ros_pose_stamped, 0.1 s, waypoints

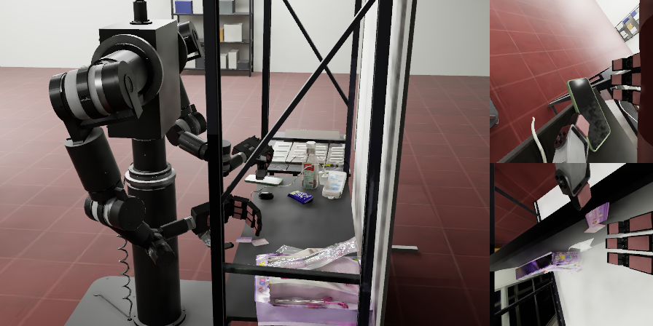R 318 -58 7, 56 36 -75, 81 -9 57, 81, tips -29 90 162, -2 173 197, -9 198 173, -7 217 144. L 342 485 54, 76 23 -60, 30 -95 1, 93, tips -28 -95 160, 10 -193 196, 2 -216 170, 2 -234 140. Camera 518 -1775 925, -10 93 -34, 99 10 0
right_pose: {position: {x: 0.3177, y: -0.0576, z: 0.0070}, orientation: {x: 0.651, y: 0.669, z: 0.347, w: 0.083}}
right_gripper: {position: 0.0814}
right_thumb: {thumb_x: -0.0288, thumb_y: 0.0899, thumb_z: 0.1621}
right_index: {index_x: -0.0024, index_y: 0.1732, index_z: 0.1966}
right_middle: {middle_x: -0.0087, middle_y: 0.1979, middle_z: 0.1730}
right_ring: {ring_x: -0.0065, ring_y: 0.2172, ring_z: 0.1441}
left_pose: {position: {x: 0.3415, y: 0.4849, z: 0.0536}, orientation: {x: -0.884, y: -0.138, z: -0.442, w: 0.063}}
left_gripper: {position: 0.0926}
left_thumb: {thumb_x: -0.0278, thumb_y: -0.0954, thumb_z: 0.1605}
left_index: {index_x: 0.0098, index_y: -0.1930, index_z: 0.1960}
left_middle: {middle_x: 0.0024, middle_y: -0.2161, middle_z: 0.1705}
left_ring: {ring_x: 0.0020, ring_y: -0.2341, ring_z: 0.1400}

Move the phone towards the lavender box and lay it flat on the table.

right_pose: {position: {x: 0.3172, y: -0.0578, z: 0.0067}, orientation: {x: 0.651, y: 0.670, z: 0.346, w: 0.083}}
right_gripper: {position: 0.0809}
right_thumb: {thumb_x: -0.0282, thumb_y: 0.0902, thumb_z: 0.1619}
right_index: {index_x: -0.0025, index_y: 0.1731, index_z: 0.1965}
right_middle: {middle_x: -0.0089, middle_y: 0.1977, middle_z: 0.1729}
right_ring: {ring_x: -0.0066, ring_y: 0.2171, ring_z: 0.1440}
left_pose: {position: {x: 0.3413, y: 0.4856, z: 0.0531}, orientation: {x: -0.884, y: -0.138, z: -0.442, w: 0.064}}
left_gripper: {position: 0.0922}
left_thumb: {thumb_x: -0.0265, thumb_y: -0.0964, thumb_z: 0.1593}
left_index: {index_x: 0.0093, index_y: -0.1927, index_z: 0.1958}
left_middle: {middle_x: 0.0021, middle_y: -0.2159, middle_z: 0.1704}
left_ring: {ring_x: 0.0011, ring_y: -0.2334, ring_z: 0.1397}
